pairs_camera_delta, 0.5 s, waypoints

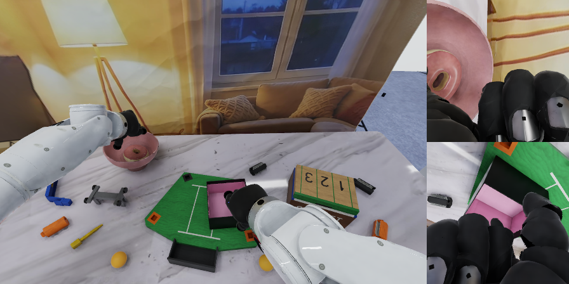R 77 186 509, -1 70 71, -2 71 -70, 43, tips -63 -105 192, -52 -159 205, -50 -116 104, -25 -109 113, -14 -106 107. L -327 -38 708, -55 33 77, 49 -61 62, 85, tips -53 87 213, -40 192 218, -23 116 122, -2 110 119, 11 106 111. Camera 619, -2 -72 -69

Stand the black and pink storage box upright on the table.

R: position x=-35 y=+8 z=+19 rotation rx=+0.0 ry=-2.6 rz=-4.8 grip=+3 index index_x=+0 index_y=+0 index_z=+0 | L: position x=+0 y=+0 z=+0 rotation rx=+0.0 ry=+0.0 rz=-0.1 grip=+2 thumb thumb_x=+0 thumb_y=+0 thumb_z=+0 index index_x=+0 index_y=+0 index_z=+0
